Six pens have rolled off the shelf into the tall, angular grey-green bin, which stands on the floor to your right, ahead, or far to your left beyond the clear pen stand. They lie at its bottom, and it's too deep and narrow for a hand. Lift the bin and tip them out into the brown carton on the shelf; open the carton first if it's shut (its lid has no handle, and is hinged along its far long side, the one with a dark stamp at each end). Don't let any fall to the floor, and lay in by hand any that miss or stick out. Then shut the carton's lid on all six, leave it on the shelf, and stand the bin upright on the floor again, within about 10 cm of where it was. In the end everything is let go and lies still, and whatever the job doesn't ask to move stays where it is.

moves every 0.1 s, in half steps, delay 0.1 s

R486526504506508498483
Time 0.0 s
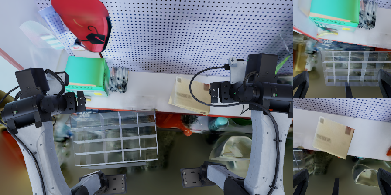C566 R569647319498587550600498508098 L431649310495588547599500511098

R475552509514516496483
R470564510517522495491
R476556519525530493483
R481550530533534493483
R486550533533536493491
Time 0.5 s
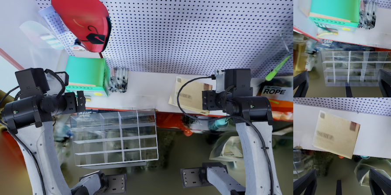C566 R561660317502586551600496503070 L431649310495588547599500511098

R487552530534536495483
R490548532538538496483
R491546527536536496491
R490546523539536498483
R490546523541538499483
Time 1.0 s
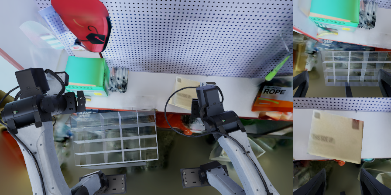C566 R555677318513579560599491489045 L431649310495588547599500511098

R491546519541536499491
R492546517541536499483
R495544514544536501483
R497542511542534501491
R501524512533528501500
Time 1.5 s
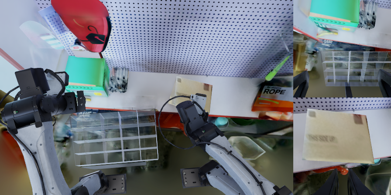C566 R551692318524568569596491475016 L431649310495588547599500511098

R504514514532526502483
R505508509530522502483
R505518503525520502500
R506518498523518500500
R506512500521516501500
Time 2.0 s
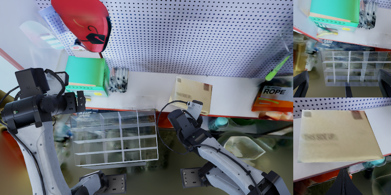C566 R549699318530560574594495466000 L431649310495588547599500511098

R506508500518514499500
R509506502516514500500
R508506500516514498500
R508508498514512498500
R510508497514512496500
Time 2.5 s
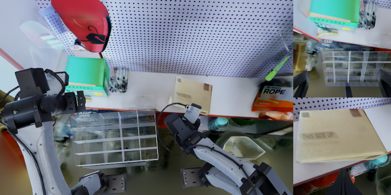C566 R549703317533555576592498461000 L431649310495588547599500511098

R512502499512510497500
R510498499510508497500
R510494499508506498500
R510494499505506497500
R512496497505506497500
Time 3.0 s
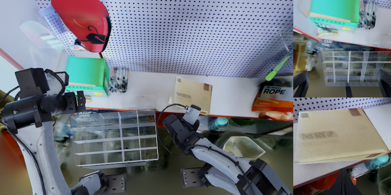C566 R548704317535553577591499460000 L431649310495588547599500511098

R512496497505506497500
R510498497503506497500
R506498498
hold
hold
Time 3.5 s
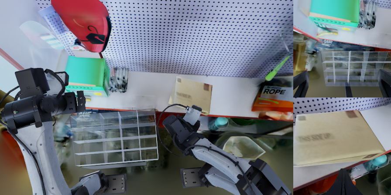C566 R550703317537551578590500457000 L431649310495588547599500511098

hold
hold
R500522508499502498500
R499540519499506498500
R500552529500508500500
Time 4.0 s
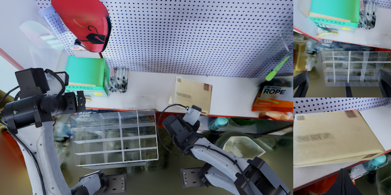C566 R550705317539551577590498456000 L431649310495588547599500511098

R499550535503510503500
R503528543508508508500
R504510547510504508500
R500494537511502510500
R494492524506498507500
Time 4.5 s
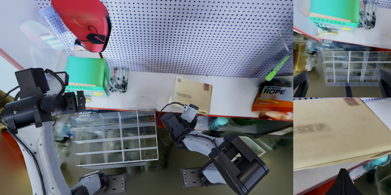C566 R551714322544551574587495451000 L431649310495588547599500511098

R492482515503496505500
R493472514501496504500
R494460516502496506500
R495450520502496506500
R495444526502498506500
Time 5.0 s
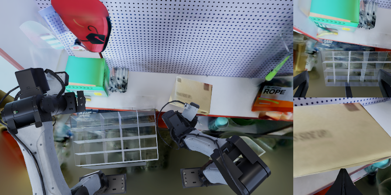C566 R552711324544550574587496451000 L431649310495588547599500511098

R495444528
R497450526
R500454523
R498466517499496504500
R495480512499494504500
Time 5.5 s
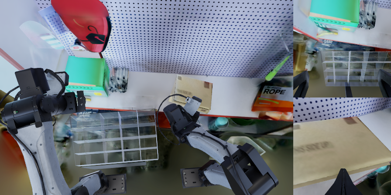C566 R552702328545549575587498450000 L431649310495588547599500511098

R493492506497494503500
R493494506497494505500
R492490500499494504500
R488486495500494506500
R489486489499496504500
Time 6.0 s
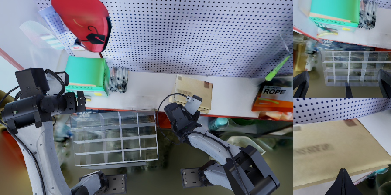C566 R552701327544550575587497451000 L431649310495588547599500511098

R488492485
R487496483
R488494485
R491492484
R494492485
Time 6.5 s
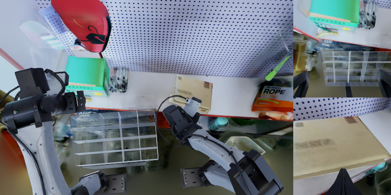C566 R550701324542552575588496453000 L431649310495588547599500511098

R497490490505502503500
R500492494505504503500
R503492497
R503492497
R504492499
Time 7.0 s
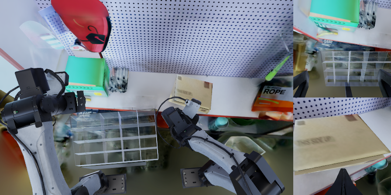C566 R550701323542552575588498453000 L431649310495588547599500511098

R502492499
R502492499
R500496500
hold
hold
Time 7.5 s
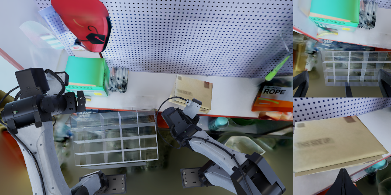C566 R550700323542551575587499452000 L431649310495588547599500511098

hold
R499526504
R500550506
R501574510
R503584512
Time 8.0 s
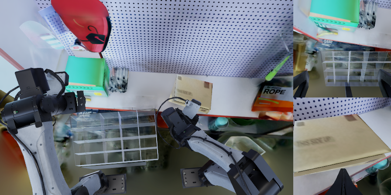C566 R550703323542551575587499451000 L431649310495588547599500511098

R501556529
R503530543505500505500
R500510537506498507500
R492506525503496505500
R488492516501494504500
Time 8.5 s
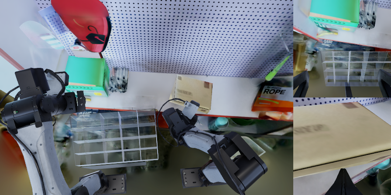C566 R552712326545550574586497449000 L431649310495588547599500511098

R492480515499494504500
R492468517499496504500
R493456520502496506500
R496452524502496506500
R499458521
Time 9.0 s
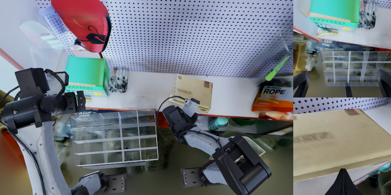C566 R551707328544549575587499450000 L431649310495588547599500511098

R504468524494496502500
R506470531494496500500
R506468540494496502500
R506466546496494501500
R505456548497492503500
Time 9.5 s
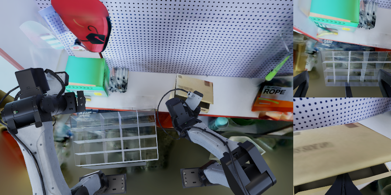C566 R553699333545549574586499449000 L431649310495588547599500511098

R505450548496492501500
R505444550494492502500
R506440552494492502500
R509446556494492502500
R510454560494490502500
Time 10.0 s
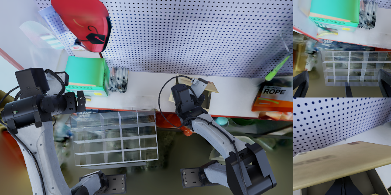C566 R556687343546548575585500448000 L431649310495588547599500511098

R511468565492490500500
R511478572490490501500
R511486580492490500500
R512490582492490502500
R513500586494490502500
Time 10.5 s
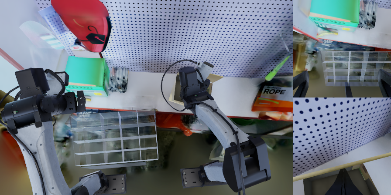C566 R561678355546549574585499447000 L431649310495588547599500511098

R513504588494490502500
R506510562496488501500
R498508540497488503500
R482494494499490504500
R474478466501490504500
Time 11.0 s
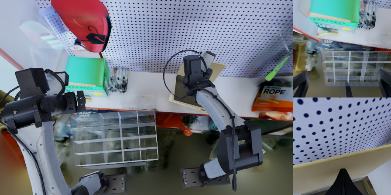C566 R564678365546551573586497448000 L431649310495588547599500511098

R470466442501492504500
R475468447501494504500
R501488442502508506500
R526518433500520506500
R530530440497520505500
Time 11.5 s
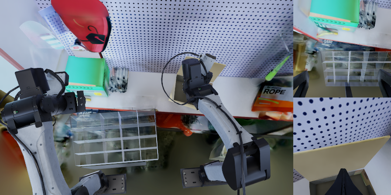C566 R561672356544550575586500449000 L431649310495588547599500511098

R540534448497522505514
R551536457502524506509
R562548454500528506506
R553538467500522506500
R554534471502522506509
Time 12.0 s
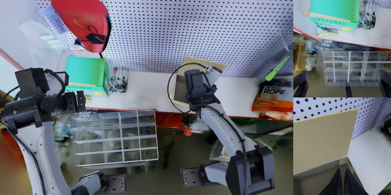C566 R569680346553553566578499437008 L431649310495588547599500511098

R556536468503522505509
R566548460502524506505
R552534471503518505500
R549530474506518507509
R551532474508518506509
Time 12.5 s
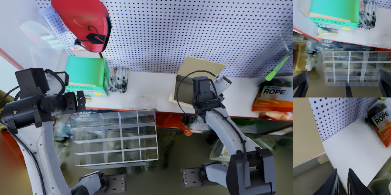C566 R580688338561556556569498427018 L431649310495588547599500511098

R561544465506522507506
R547536475503516505500
R543534476505516505509
R545536475506518507509
R557550464504522507505
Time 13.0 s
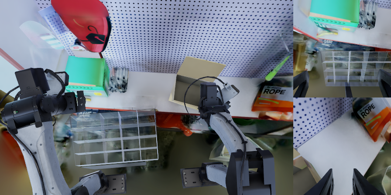C566 R590695332567557548559499419031 L431649310495588547599500511098

R543540474503516505500
R539544475502514506509
R541550475502516508509
R552564463500520508505
R538556471500514508500
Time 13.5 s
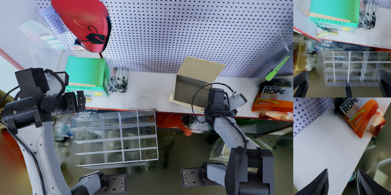C566 R600702324572558538547499412042 L431649310495588547599500511098

R534556472500514508500
R534556474502514508500
R542568464501518510500
R530558471500514508500
R528558474503514510500
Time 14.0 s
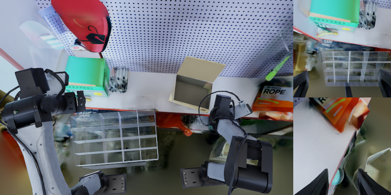C566 R609712315576560525534496406042 L431649310495588547599500511098

R528562474505514509500
R537576461501520510500
R525562470500514508500
R522558475504514507500
R524562475506514507500
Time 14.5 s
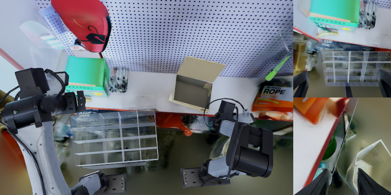C566 R615723308577562514522494403042 L431649310495588547599500511098

R529574463502518508500
R523564469502514508500
R518552481506512507500
R516544490508510506500
R513548488506510507500
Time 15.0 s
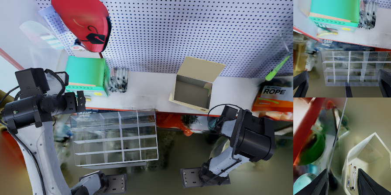C566 R620733302577564504511493401042 L431649310495588547599500511098

R511544489504508507500
R511536495505506505500
R510530499507504504500
R509528502505504505500
R508528500505504505500
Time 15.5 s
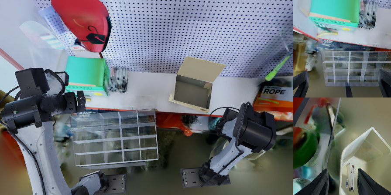C566 R622739299576564499505493400042 L431649310495588547599500511098

R508528498503504505500
R507528494503504505500
R503524495503502505500
R501518498503502505500
R500516500503500505500
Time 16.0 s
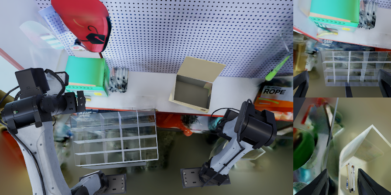C566 R624741298576564498503493400042 L431649310495588547599500511098

R498516501502500506500
R498516499
R498516499502500506500
R498514499
R498510501
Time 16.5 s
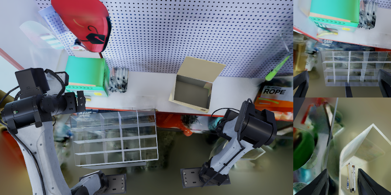C566 R624742298576565498502494400042 L431649310495588547599500511098

R498504501
hold
hold
hold
hold
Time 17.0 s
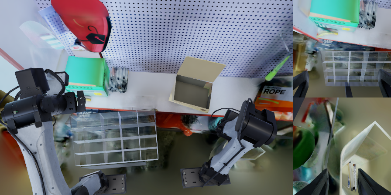C566 R624743298575566499503495400042 L431649310495588547599500511098

R510518499
R520536499
R527550501
R532548510
R527534517503496497500
R524524520505496497500
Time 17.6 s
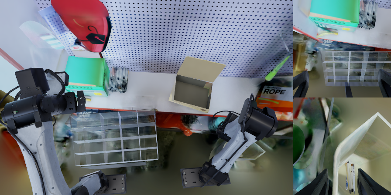C566 R627752296574568495500493400042 L431649310495588547599500511098

R517520516503496497500
R511520511
R506514509499496498483
R503506505499496498483
R501504504500496500491
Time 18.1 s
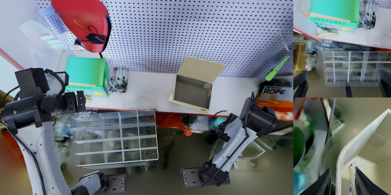C566 R630756298575566498501496400031 L431649310495588547599500511098

R500506500
R498506501
R496506499
R496506499496498501473
R496506499496498501473
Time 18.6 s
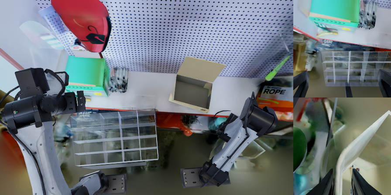C566 R631755299576565499501497400018 L431649310495588547599500511098

R495508495495500503490
R494512491495500503495
R494512491495500503495
R492510492495500503495
R492510492495500503495
R494510491495500503495
R494512491495500503495
R494512491495500503495
R492510492495500503495
R492510492495500503495
R492500492495500503495
R494490491495500503495
R494462491495500503495
